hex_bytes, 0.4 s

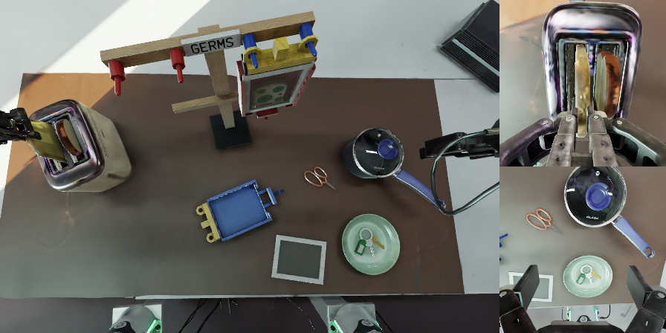R 390 393 84, 5 100 1, 100 -5 -1, 88. L -523 507 149, -1 100 1, 89 0 47, 12. Camera 763, 2 99 15, 100 -2 0

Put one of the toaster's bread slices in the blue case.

8008008008008008000028008065AF800800800FFF
